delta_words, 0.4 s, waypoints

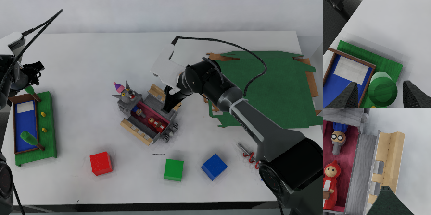R 11 735 381, -34 90 26, 48 -7 87, 0. L -396 702 397, -25 92 32, 80 0 61, 42. Camera 850, -1 91 42, 100 1 0

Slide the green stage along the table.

R right 0 tipaway 0 L left 4 down 16 away 8 tipaway 1 ccw 1 close 1
